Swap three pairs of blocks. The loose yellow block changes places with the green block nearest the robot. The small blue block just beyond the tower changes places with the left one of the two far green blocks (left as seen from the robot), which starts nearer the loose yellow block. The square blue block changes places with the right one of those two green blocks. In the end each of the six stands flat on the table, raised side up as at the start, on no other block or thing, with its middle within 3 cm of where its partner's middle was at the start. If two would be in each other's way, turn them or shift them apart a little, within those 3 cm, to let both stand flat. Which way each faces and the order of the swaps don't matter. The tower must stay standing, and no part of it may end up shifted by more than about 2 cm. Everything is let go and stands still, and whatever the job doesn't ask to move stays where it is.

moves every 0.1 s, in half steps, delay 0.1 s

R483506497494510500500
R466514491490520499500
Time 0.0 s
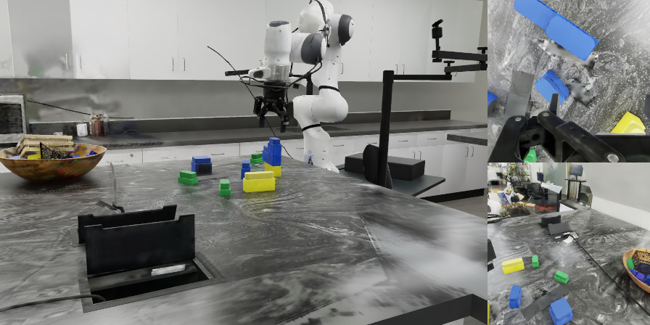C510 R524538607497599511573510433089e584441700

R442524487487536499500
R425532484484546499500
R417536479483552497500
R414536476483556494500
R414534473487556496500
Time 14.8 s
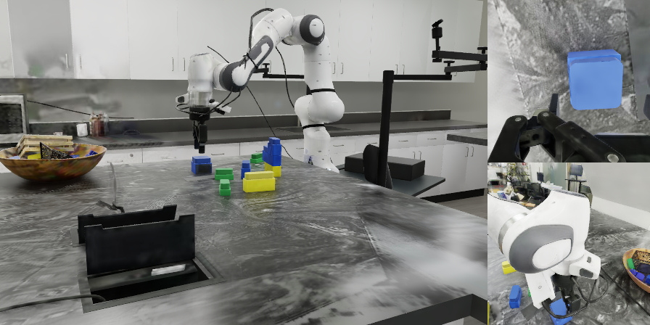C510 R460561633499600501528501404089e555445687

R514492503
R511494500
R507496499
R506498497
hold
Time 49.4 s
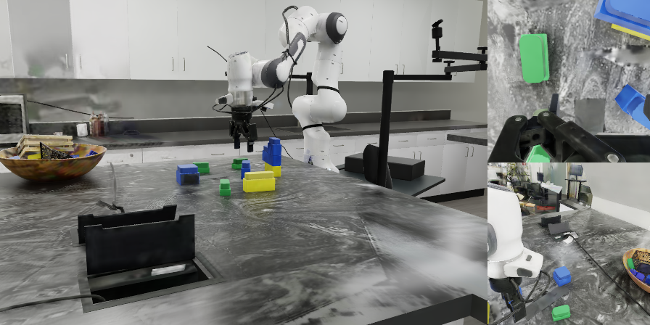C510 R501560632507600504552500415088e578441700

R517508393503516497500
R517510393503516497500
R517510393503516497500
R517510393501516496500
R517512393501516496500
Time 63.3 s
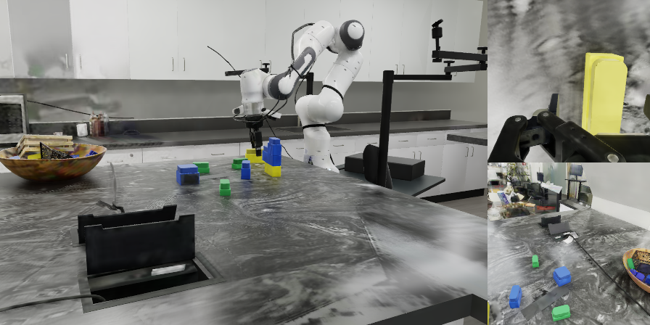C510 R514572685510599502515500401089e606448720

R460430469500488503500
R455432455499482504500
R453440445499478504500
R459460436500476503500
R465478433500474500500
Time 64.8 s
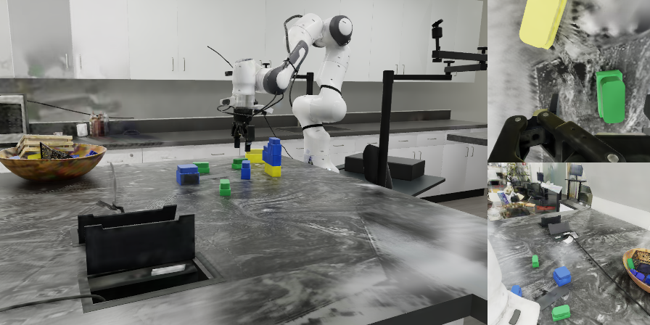C510 R499564661499600501546502411089e590443716

R494500472497490497500
R496500470497490497500
R494500469497488497500
R496500467497488497500
R497500472496490496500
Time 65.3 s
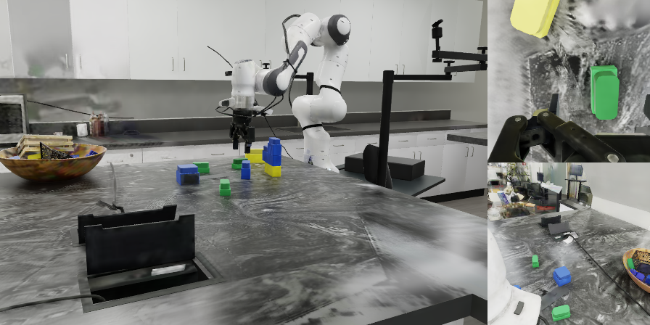C510 R498565658498600502551502414089e587442715

R497498477496492496500
R497496483497496497500
R497494486
R499494484
R499494484
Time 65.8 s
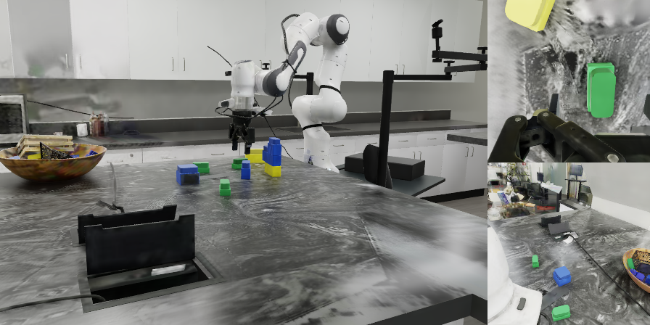C510 R498566657499600501553502415089e586442713

R497496489
R499498496
hold
R500500506
R499500507
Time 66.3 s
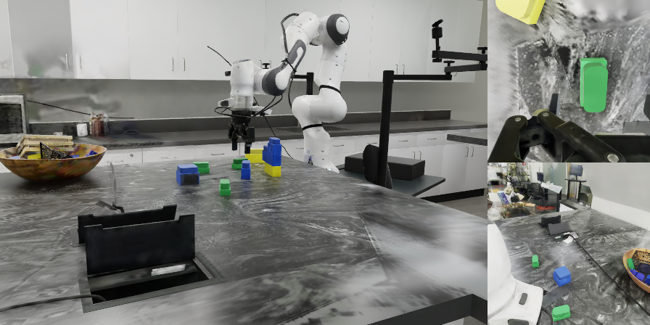C510 R498565654499600500554500416089e585442712

R500498506
R501498504
hold
hold
hold
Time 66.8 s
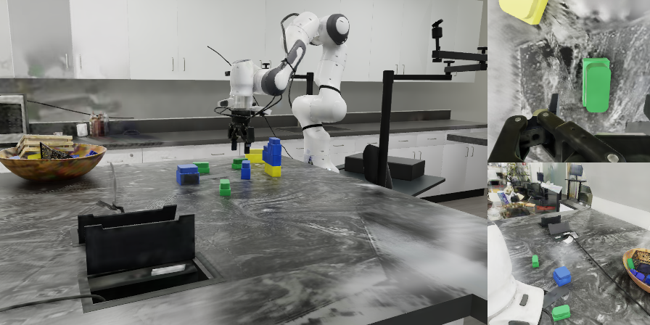C510 R497565655500600500554500416089e585442712

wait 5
R500510500500498500500
R501522499
R501534499500496500500
R501542499
R500538497
R497538497
R496536496497496503500
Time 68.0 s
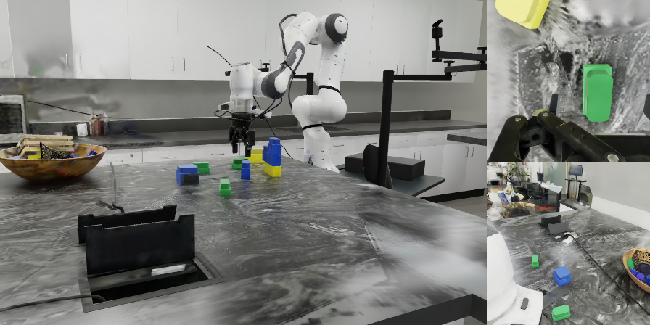C510 R498569655501600501555501417089e583441710

R496532496
R496532496
R496532496
R496528496
R497526497
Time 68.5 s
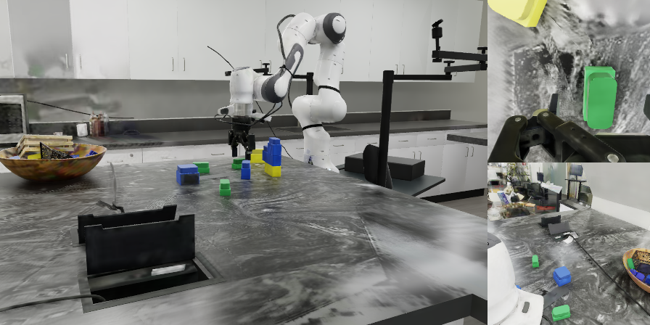C510 R498572655501600502556501417089e581441708

R497526497
R497522497
R497518497
R497516497496500501460
R497514497496500501460
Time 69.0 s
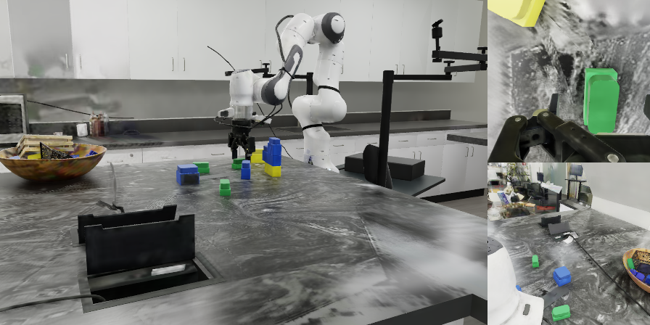C510 R498574655501600502556501417088e579441707

R499512499496500501460
R500508497499500501460
R501504496500500500460
R503500494500498500460
R501500496500500500460
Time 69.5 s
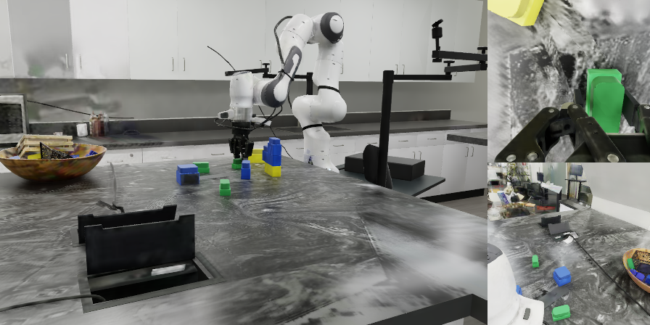C510 R498576655500600500556500417040e578441707

R500498497500500500466
R500498500500500500470
R500498500500500500470
R499480493500498500470
R499462487
R500444466500490500490
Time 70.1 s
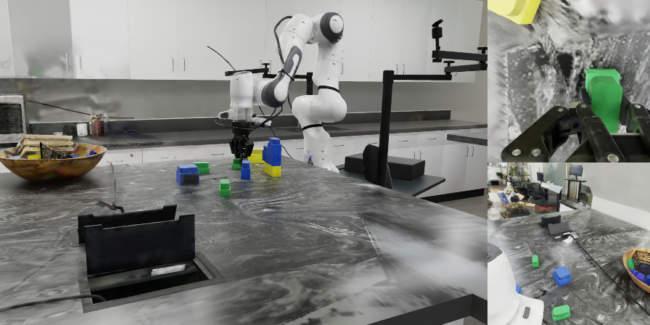C510 R498576654500600500557500418031e578441707

R503428452501484499490
R510422436501480499490
R514424429501480499490
R519430425501480499490
R521436425503480497490
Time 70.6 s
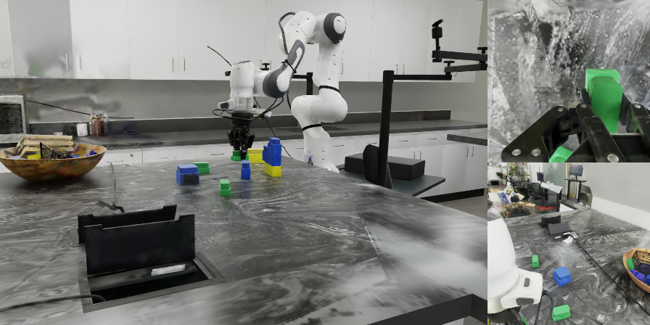C510 R498564642498600499565500424031e580441708

R523444424503478497490
R523450421503478497490
R523460418504478496490
R523468415504478496490
R523480412507478496490
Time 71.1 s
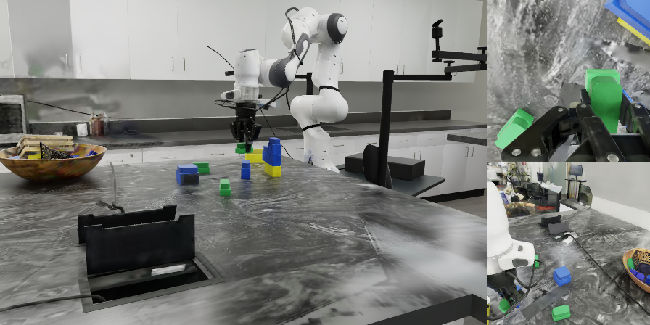C510 R502556628498600498574500433031e580441707

R523488410507478496490
R523496410507478496490
R523502410507476496490
R520508410506476497490
R520512410504476496490
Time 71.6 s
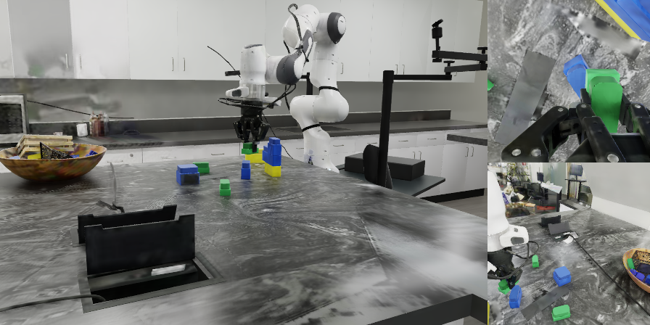C510 R507555611498600498583500444031e575441699

R519518408504476496490
R516522405504476496490
R512528404503474497490
R510532402503474497490
R506536407501476499490
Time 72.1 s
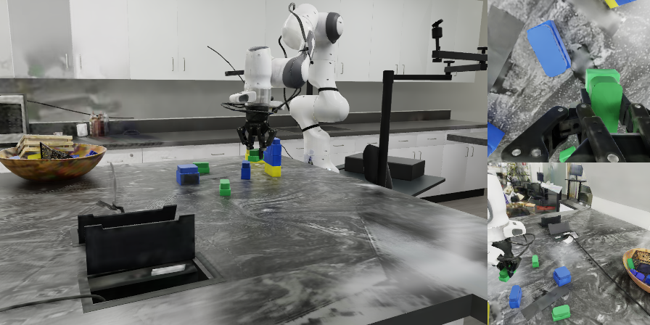C510 R512559594499600499591500459031e570443687

R504536411501476499490
R500536418501478499490
R499534422501478499490
R497530429501480499490
R497528432501482499490
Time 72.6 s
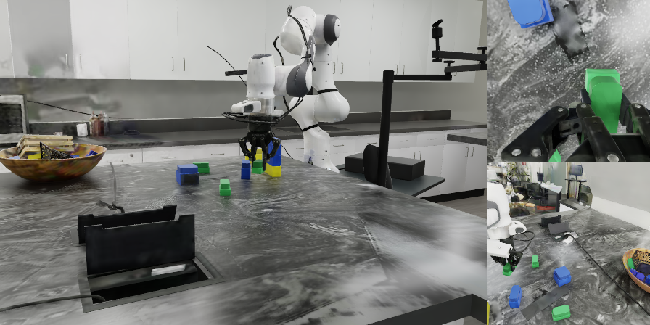C510 R513566580500600500596500472031e564446675

R496526439500482500490
R497524443500484500490
R496516459500488500490
R496516467500490500490
R494516472500492500490
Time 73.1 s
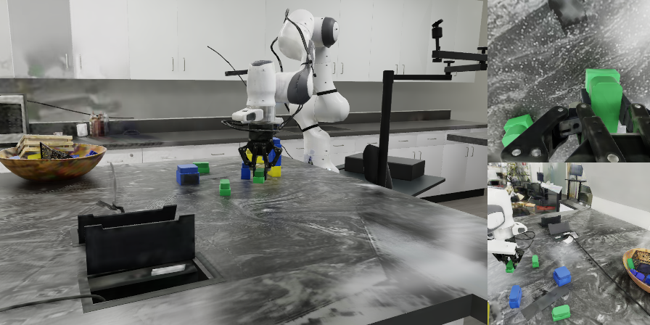C510 R513570573500600500598500479031e561449668

R496516476500492500490
R497516480
R497516483
R497516486
R497510489
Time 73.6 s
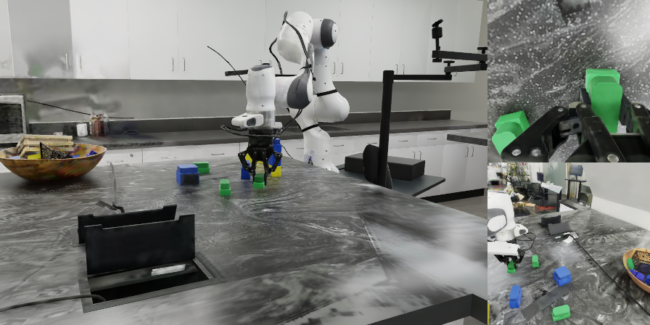C510 R513574570500600500598500482031e560451665

R497510492
R497510492
R497506492
R497504492
R499500493
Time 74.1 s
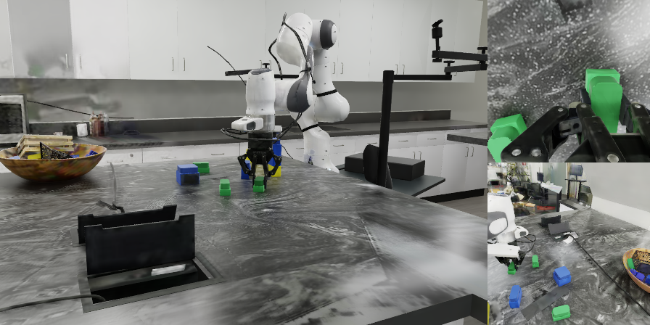C510 R513576570500600500598500482031e559452663

R499500493
R499500493
R499500493
R497500494500498500540
R494500497501498501540
R494500500501500501540
R493500501501500501540
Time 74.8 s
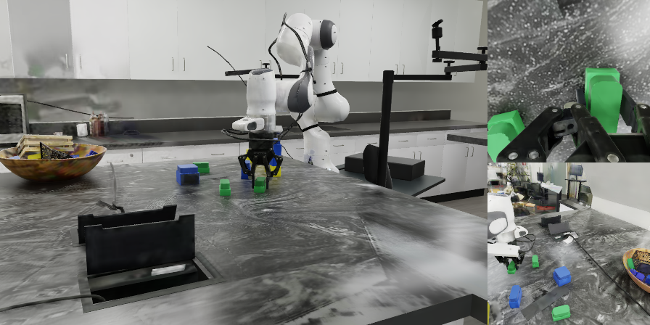C510 R514576569500600500599499483045e559452663

R494500503501500501539
R496498504500500500530
R499498504500500500520
R500498503500500500510
hold
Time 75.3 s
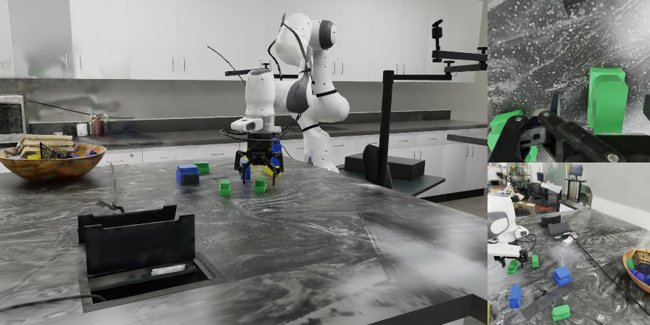C510 R513577569500600500599500483088e558453663

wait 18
R503500503
R500482500
R496464496500498500500
R480446486501490499500
R465436476501484499500
R446444469501482499500
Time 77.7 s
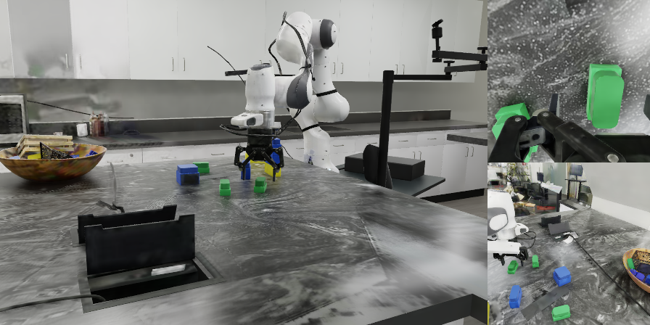C510 R512572569500600500599500486089e559452664

R435462466501482499500
R432482469501482499500
R431500467501482499500
R434512464501484499500
R436518464503484497500
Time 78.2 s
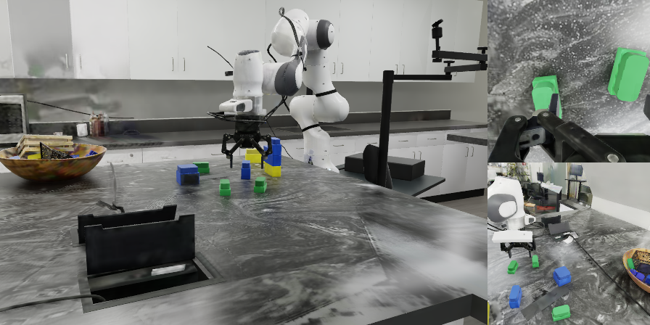C510 R502563566499600499600501497089e557453664

R442518464503486497500
R446516466501488499500
R459514470501490499500
R465512473501492499500
R470512476503492500500
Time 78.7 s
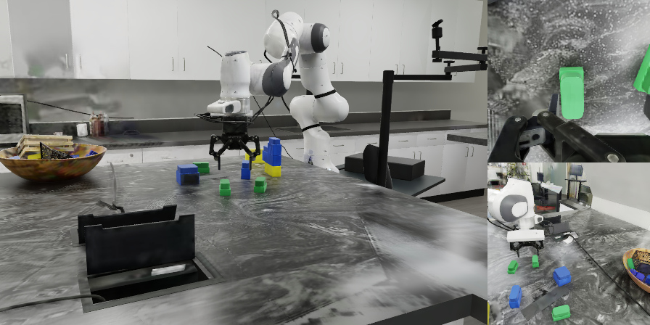C510 R493564563500600499600500505089e552456660

R470512476503494500500
R476512479
R475514480501496499500
R472514480501494499500
R470514482501494499500
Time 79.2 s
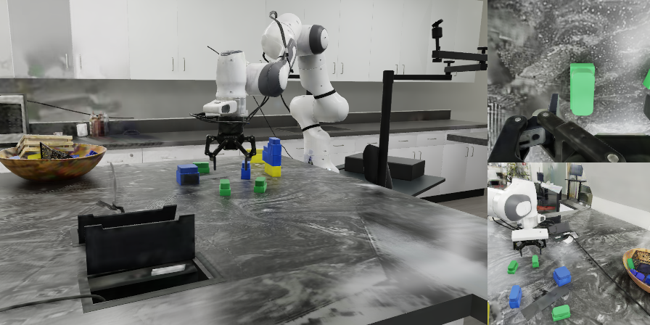C510 R490564562499600499600501508089e551458659

R475512480
R482512482
R487512482
R490512484
R492514486
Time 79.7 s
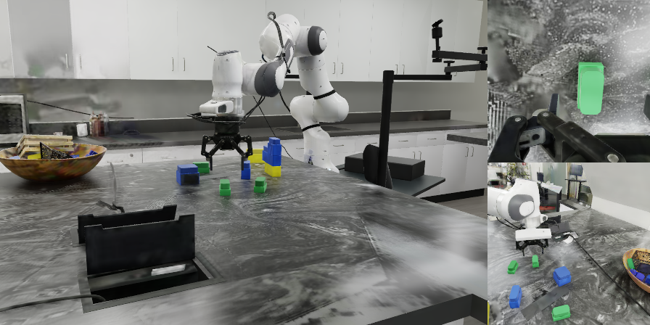C510 R488564561499600499600501510089e549459658

R492514486
R492512486
R494510489
R497504492
hold
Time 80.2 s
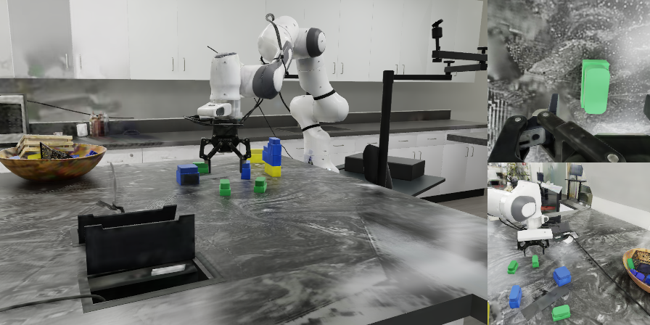C510 R487566560500600500599500510089e548461656

R503496500
R503496503
R503496503
R503498506
R501498504
R501498504
R501498504
R503498506
R504498504
R504498504
R504498504
R503498506
R501498504
R501498504
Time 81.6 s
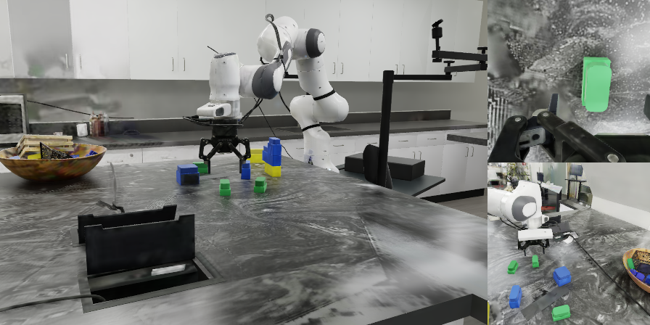C510 R487565559500600500599500510089e548461656

hold
hold
hold
hold
hold
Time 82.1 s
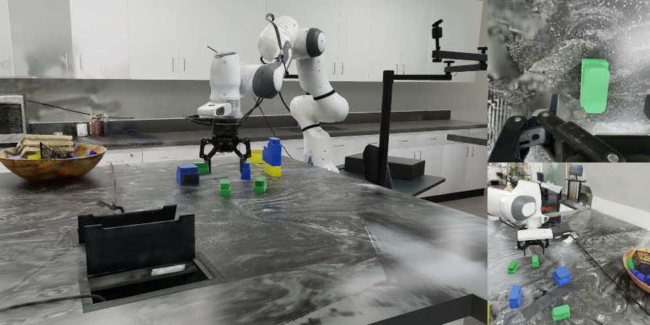C510 R487565560500600500599500510089e548461656

hold
R499514499
R499526499500502500500
R499536499
R496542496499504501500
R493534490
R492534486
R490532484497506500500
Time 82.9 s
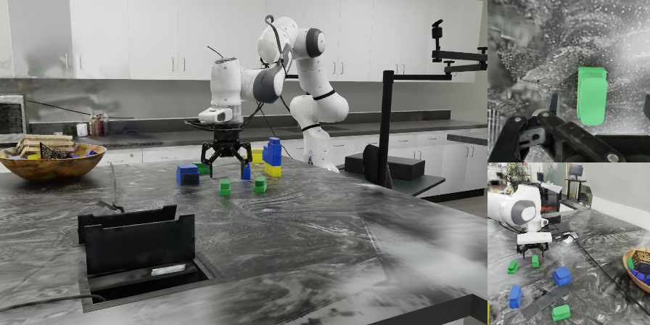C510 R488569562501600501599499510089e548461656

R490530484499506501500
R490532484497506503500
R490532482496506501500
R492528483497506503500
R490526484497506503500
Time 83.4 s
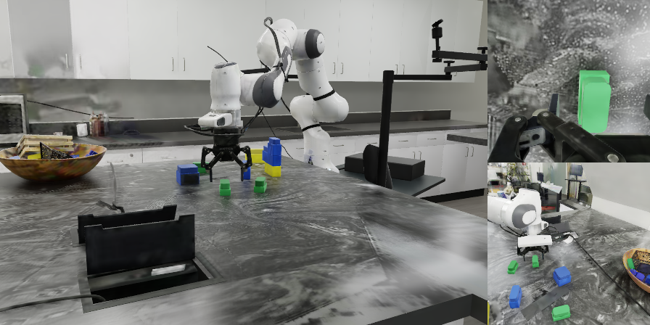C510 R488573562501600501599499510089e547462655

R490526484497506503500
R490522484497506503500
R492520486497506503500
R492516486497506503460
R492514486497506503460
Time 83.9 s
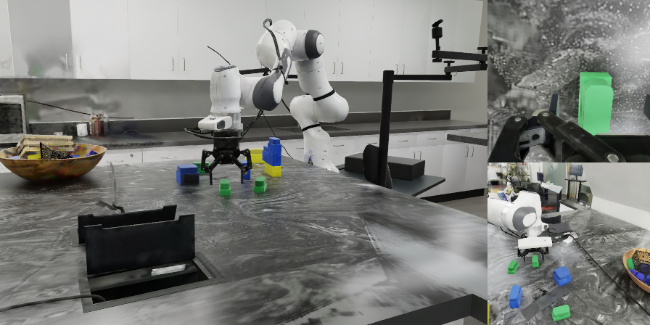C510 R488574562501600501599499510088e547463655

R490514484497506503460
R490514484497506503460
R493512487499504501460
R493510490500502500460
R494504491500502500460
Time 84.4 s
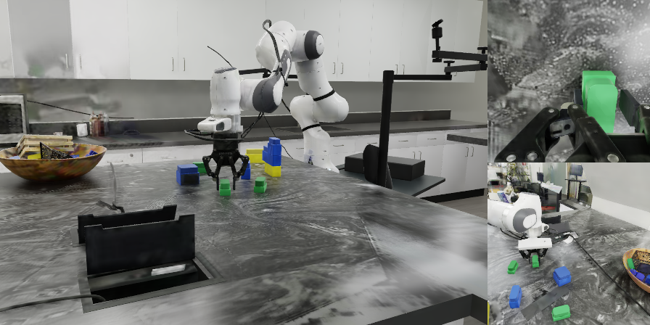C510 R487576561500600500600500508040e546463654

R496500493500502500466
R497500494500500500469
R499498496500500500469
R500498500500500500469
hold
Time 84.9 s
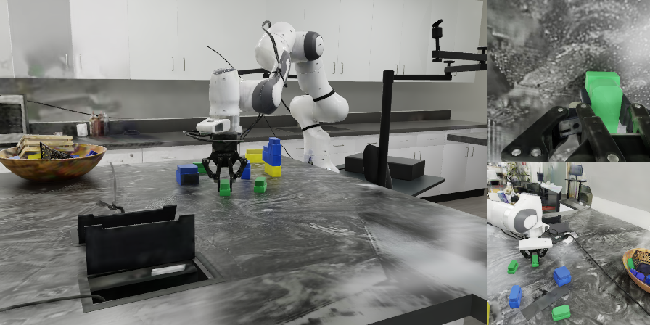C510 R486576560500600500600500507031e546464653

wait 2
R501484510
R503468517500504500490
R501456541500510500490
R501446566501518499490
R505450593501522499490
R511456610503526497490
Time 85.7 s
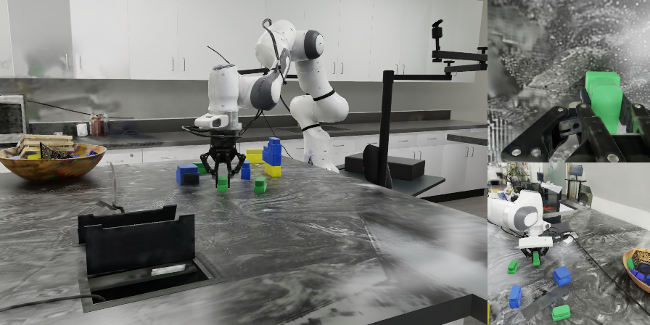C510 R484572563499600500600501501031e547461656

R517468616501526496490
R521478615500526497490
R522486608497524497490
R522492599497524497490
R521496589494522497490
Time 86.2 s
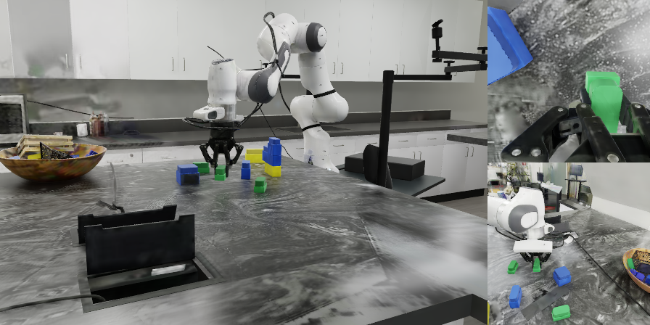C510 R483569579499600502599501488031e551455664

R520500582494522497490
R520502574494520497490
R521502569494518497490
R520504562494518497490
R520504557494516497490
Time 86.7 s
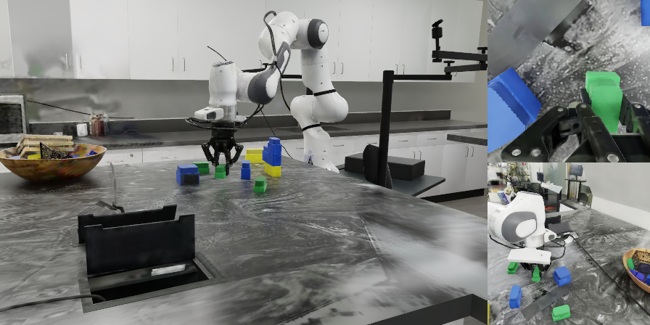C510 R483570591499600503597502476031e553451670

R520500542493512499490
R518504535493510499490
R518508530493510499490
R517508526494508497490
R515510521494506497490
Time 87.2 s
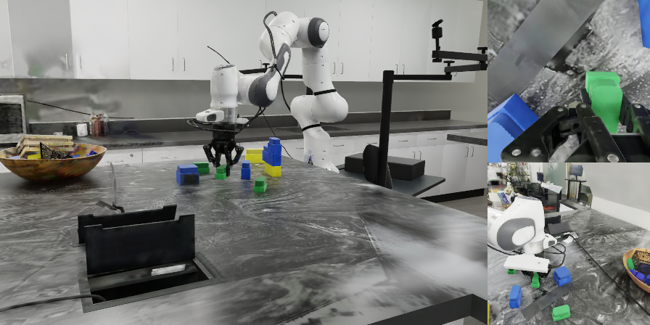C510 R484573597499600503596502471031e554449673

R514510517494506497490
R513510513494504497490
R511512511494504497490
R511512509494504497490
R511510509494504497490
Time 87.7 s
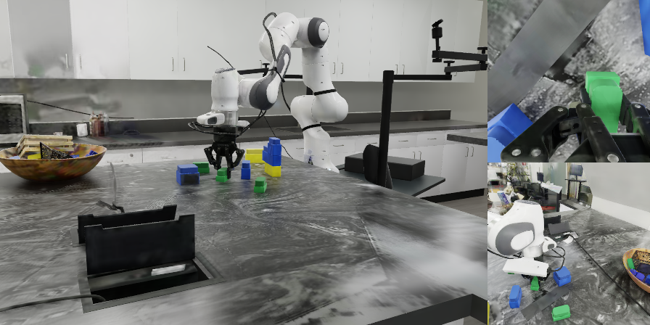C510 R484575599499600503595502470031e554449673

R510508507494504497490
R508506506494504497490
R508504506494504497490
R508504506494504497490
R508504506494504497490
